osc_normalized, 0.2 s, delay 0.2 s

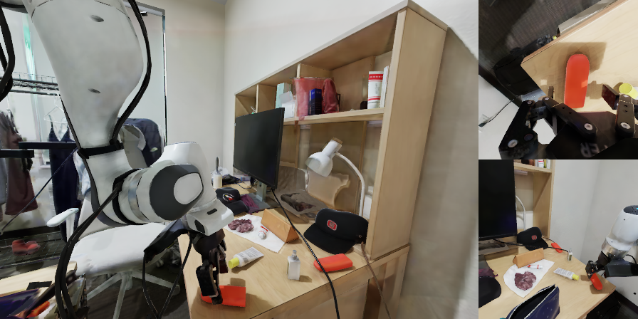R 464 -75 37, 21 -16 -96, 61 79 0, 78. Camera 292 -400 394, 54 83 -14, 84 -55 3

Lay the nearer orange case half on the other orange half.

[0.001, 0.001, -0.014, 0.000, 0.000, 0.000, -0.77]
